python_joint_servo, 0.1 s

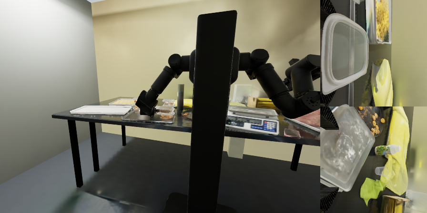R joints 26 -24 -73 -151 -9 74 86, 269 -440 287, 75 33 -57, 38 -92 -3, 105. L joints 16 33 13 -80 36 -10 -7, 462 556 21, 96 18 -23, 18 -98 0, 105. Camera -950 10 391, 93 32 -21, 32 -95 1
right.servo_j([0.452, -0.423, -1.279, -2.633, -0.150, 1.291, 1.493])
right.gripper.move(0.105)
left.servo_j([0.287, 0.572, 0.228, -1.388, 0.630, -0.170, -0.122])
left.gripper.move(0.105)

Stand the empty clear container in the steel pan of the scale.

left.servo_j([0.287, 0.574, 0.228, -1.391, 0.631, -0.166, -0.121])
left.gripper.move(0.099)
